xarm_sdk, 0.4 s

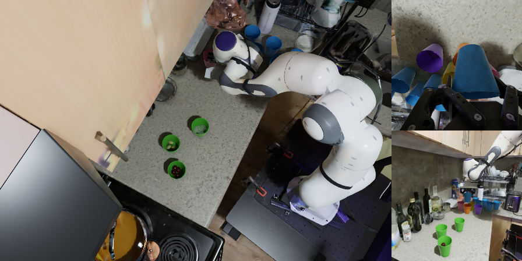R 593 -214 185, 10 -25 -96, 91 41 -2, 77. Camera 285 389 1424, 17 -22 -96, -79 -61 0
arm.set_servo_cartesian([592.7, -213.6, 185.4, -179.0, 15.6, 114.6])
arm.set_gripper_position(743)

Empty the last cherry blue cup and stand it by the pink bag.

arm.set_servo_cartesian([636.8, -276.0, 174.4, -180.1, 26.4, 113.6])
arm.set_gripper_position(362)
